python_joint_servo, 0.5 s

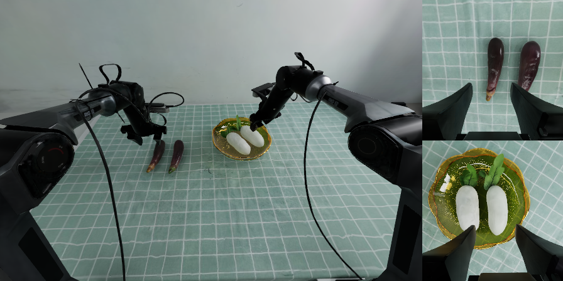R joints 15 123 -111 4 64 -19, 486 -153 134, 27 15 -95, 54 -84 3, 62. L joints -6 112 -91 3 63 -8, 426 256 112, 16 6 -99, 1 -100 -6, 59. Camera 6 28 539, 70 1 -71, -1 -100 -2
right.servo_j([0.258, 2.144, -1.934, 0.076, 1.115, -0.338])
right.gripper.move(0.062)
left.servo_j([-0.111, 1.953, -1.586, 0.060, 1.096, -0.147])
left.gripper.move(0.059)

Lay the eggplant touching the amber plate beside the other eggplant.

left.servo_j([-0.111, 1.948, -1.584, 0.060, 1.097, -0.147])
left.gripper.move(0.060)
